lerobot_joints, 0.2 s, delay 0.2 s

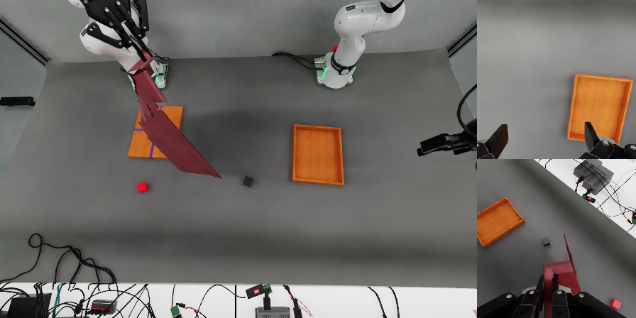R joints 51 -20 -11 -102 -2 112 -5, 435 -188 612, 36 35 -86, 71 -70 1, 12. L joints 6 10 -5 -86 3 93 -1, 599 545 413, -6 2 -100, 1 -100 -2, 89. Camera 800 30 941, -34 -4 -94, 0 100 -4
{"right_j1.pos": 51.2, "right_j2.pos": -20.2, "right_j3.pos": -11.5, "right_j4.pos": -102.4, "right_j5.pos": -2.4, "right_j6.pos": 111.9, "right_j7.pos": -4.7, "right_grip.pos": 14, "left_j1.pos": 6.1, "left_j2.pos": 9.8, "left_j3.pos": -5.2, "left_j4.pos": -86.3, "left_j5.pos": 2.6, "left_j6.pos": 93.1, "left_j7.pos": -0.7, "left_grip.pos": 100}

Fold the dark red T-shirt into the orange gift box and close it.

{"right_j1.pos": 51.6, "right_j2.pos": -19.3, "right_j3.pos": -12.3, "right_j4.pos": -100.4, "right_j5.pos": -0.7, "right_j6.pos": 111.4, "right_j7.pos": -6.7, "right_grip.pos": 0, "left_j1.pos": 6.1, "left_j2.pos": 9.8, "left_j3.pos": -5.2, "left_j4.pos": -86.3, "left_j5.pos": 2.6, "left_j6.pos": 93.1, "left_j7.pos": -0.7, "left_grip.pos": 100}
